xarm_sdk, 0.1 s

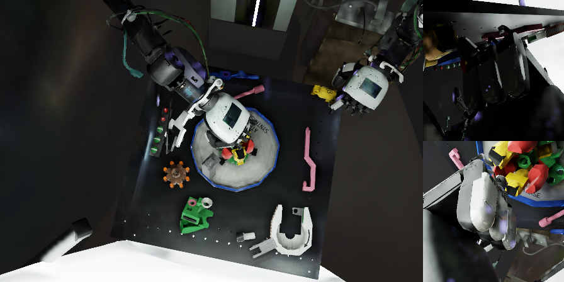R 427 -28 121, -17 -3 -99, -38 -92 9, 90, tips 13 132 73, 16 14 81, 16 74 8, 35 72 0, 52 73 -14. L 243 248 26, -4 -79 -61, 100 -5 0, 37, tips 33 -100 69, 30 -36 71, 21 -72 11, 36 -69 -3, 50 -67 -14. Camera 735 22 1182, -25 -5 -97, -22 98 0
right.set_servo_cartesian([426.9, -28.2, 120.8, 174.6, 8.2, -22.9])
right.set_gripper_position(808)
right.move_thumb(12.6, 131.6, 73.0)
right.move_index(16.0, 14.0, 81.2)
right.move_middle(15.9, 74.3, 8.5)
right.move_ring(35.2, 72.4, -0.4)
right.move_little(51.5, 73.1, -14.1)
left.set_servo_cartesian([242.6, 248.1, 25.5, -179.7, 52.6, 87.6])
left.set_gripper_position(334)
left.move_thumb(32.8, -100.5, 69.3)
left.move_index(30.2, -36.4, 70.9)
left.move_middle(20.5, -71.8, 11.4)
left.move_ring(35.6, -69.5, -3.0)
left.move_little(50.0, -67.5, -14.5)

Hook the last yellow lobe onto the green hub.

right.set_servo_cartesian([426.7, -28.2, 120.7, 174.6, 8.2, -22.9])
right.set_gripper_position(850)
right.move_thumb(12.7, 130.9, 73.1)
left.set_servo_cartesian([242.6, 244.1, 20.6, -179.4, 53.0, 87.5])
left.set_gripper_position(388)
left.move_thumb(32.8, -99.9, 69.2)
left.move_index(30.2, -36.7, 70.9)
